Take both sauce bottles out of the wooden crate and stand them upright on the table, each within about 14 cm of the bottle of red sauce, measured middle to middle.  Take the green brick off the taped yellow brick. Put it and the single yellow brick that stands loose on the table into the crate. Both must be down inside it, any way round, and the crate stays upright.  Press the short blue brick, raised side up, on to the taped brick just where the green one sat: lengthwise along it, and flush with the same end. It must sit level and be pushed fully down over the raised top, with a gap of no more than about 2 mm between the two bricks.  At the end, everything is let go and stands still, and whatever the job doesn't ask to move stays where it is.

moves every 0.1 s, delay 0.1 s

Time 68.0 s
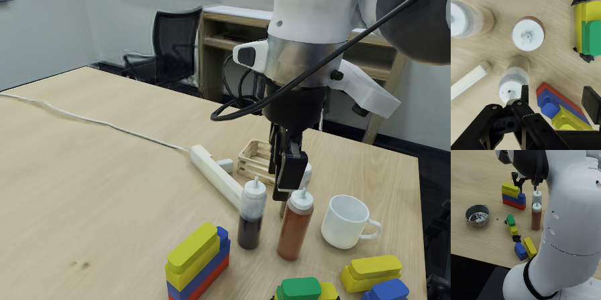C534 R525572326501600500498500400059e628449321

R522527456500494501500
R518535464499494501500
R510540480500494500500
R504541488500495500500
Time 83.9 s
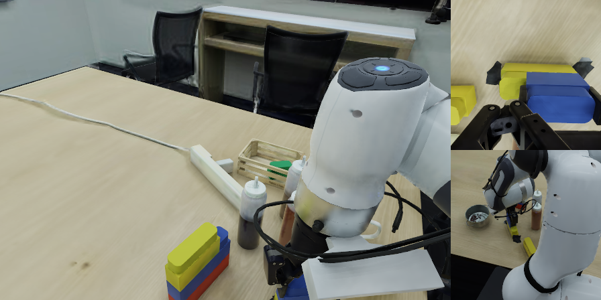C534 R534606305500600499401500488063e614457323

R500506501
R500506501
R500506501
R500506501
R500506501
R500506501
R500506501
R500503501500500500522
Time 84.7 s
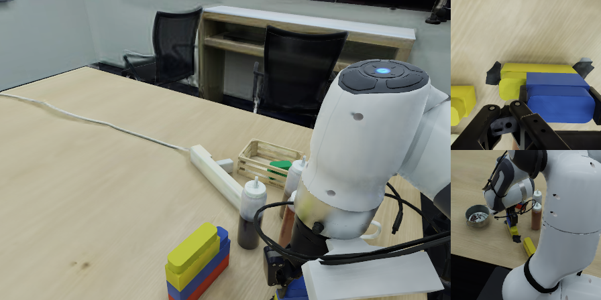C534 R534606305500600500401500488063e614458323

R500500501500500500522
R500500501500500500522
R500500500500500500515
R500500500500500500506
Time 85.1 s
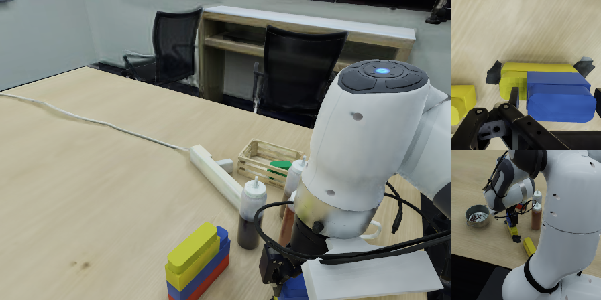C534 R534606305500600500401500488082e614458323

hold
hold
R500490500
R500480500
R503467501500491499500
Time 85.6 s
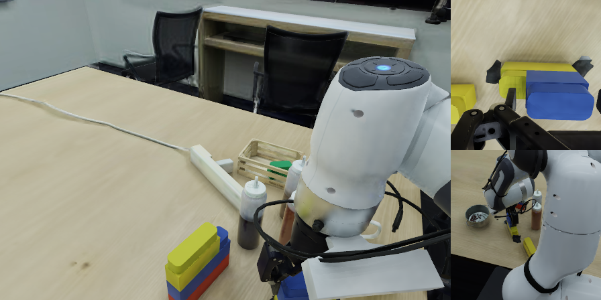C534 R534604306499600500401499488085e615456323

R507463501500482499500
R517470505499475499500
R526479508499470500500
R533491511499468500460
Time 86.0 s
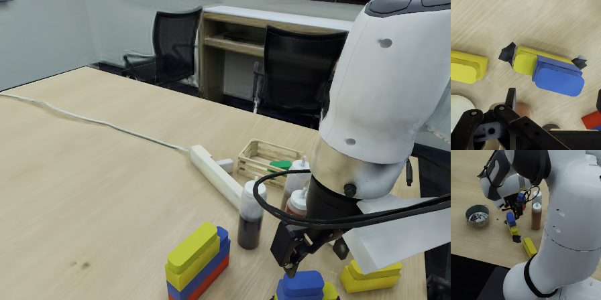C534 R538591307500600500409501459085e626450320

R532494511499468501460
R533498511499468500462
R533499511499468500472
R533501512499468500482
